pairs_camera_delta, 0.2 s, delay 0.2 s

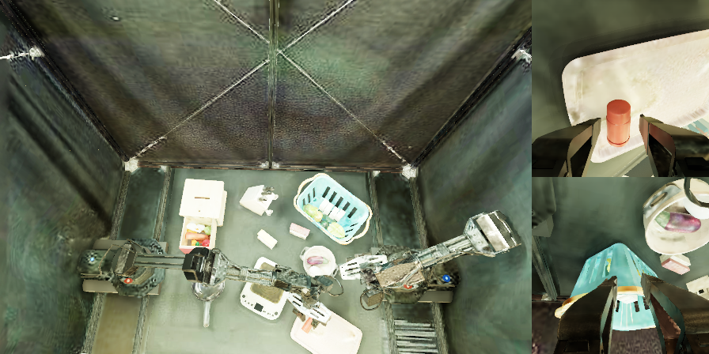R 290 274 1097, -10 4 99, -97 20 -10, 24. L 149 500 1128, 14 78 61, 75 31 -58, 40. Camera 1259, 0 -43 -90

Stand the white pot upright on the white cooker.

R: position x=+0 y=+0 z=+0 rotation rx=+0.1 ry=+0.0 rz=+0.0 grip=-1 | L: position x=-4 y=-17 z=-18 rotation rx=+0.6 ry=+0.4 rz=+0.7 grip=+2
